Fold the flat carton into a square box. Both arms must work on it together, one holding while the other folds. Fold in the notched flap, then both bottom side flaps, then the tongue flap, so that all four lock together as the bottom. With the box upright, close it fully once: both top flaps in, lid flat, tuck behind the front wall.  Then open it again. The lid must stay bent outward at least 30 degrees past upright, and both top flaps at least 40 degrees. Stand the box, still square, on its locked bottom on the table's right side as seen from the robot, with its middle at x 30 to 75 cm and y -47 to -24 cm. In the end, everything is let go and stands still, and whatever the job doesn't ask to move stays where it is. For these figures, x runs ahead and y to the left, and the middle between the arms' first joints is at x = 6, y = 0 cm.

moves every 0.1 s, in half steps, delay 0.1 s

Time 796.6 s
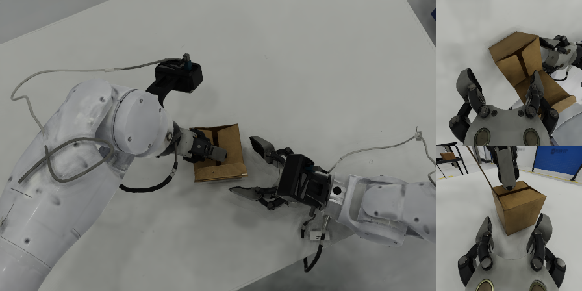C576 R508716295405510531532501595086e626657263 L491710301540592507589464472102e437633227

L493494510
L491496509
L491496509
L493496506
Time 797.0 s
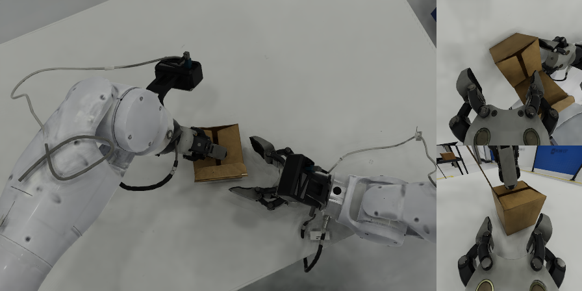C576 R508716295405510531532501595086e626657263 L491710301540592507589464472102e438633227

L494498504
L497500503
hold
hold
R513498506500488500514 L506478507
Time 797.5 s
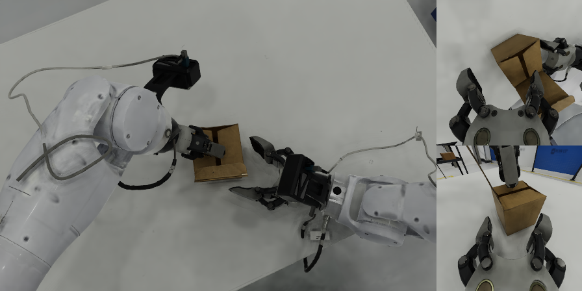C576 R508716295405510531532501595086e626656264 L491709302539592507589464473102e437632227

R524498511502474501513 L510460511
R520502514503482499508 L511466510
R510504511501484498500 L513472500
R503502503501480498500 L515474491
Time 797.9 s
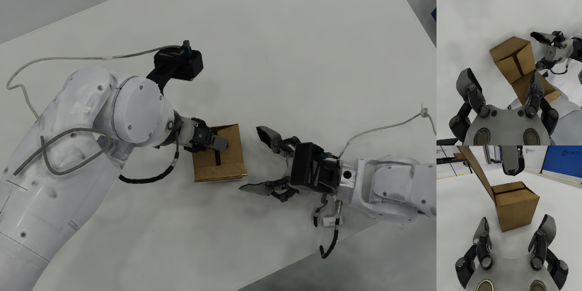C576 R511715297402509519519501598098e626654267 L492704303539592508589464473102e437630228

R505502513503482499500 L514472493
R505502509501486498500 L506480496
R503504508501480498500 L501490498
R502502510503472499500
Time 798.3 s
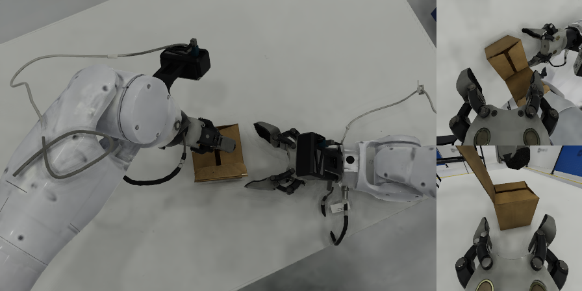C576 R512715298401509507507501600098e625653270 L494700302539592508589464473102e436629228

R502502514503482499500
R497504512501490498505
R491506500500488500505 Le495486502
R487504505500488500500 Le495486502
